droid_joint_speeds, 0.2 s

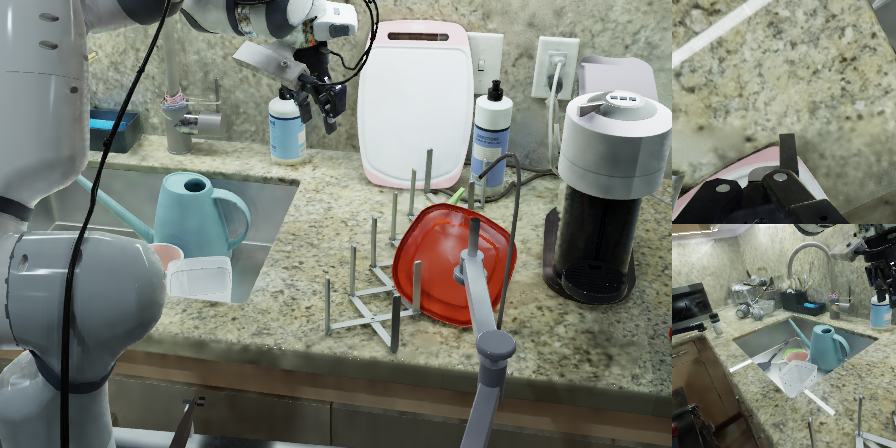R joints 6 33 -25 -92 12 135 17, 712 -197 312, 17 -12 -98, 63 78 1, 55. Camera -642 -347 965, 84 8 -53, 9 -100 0

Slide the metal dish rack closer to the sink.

[-0.10, -0.05, -0.07, -0.07, 0.06, -0.15, 0.13, 0.44]
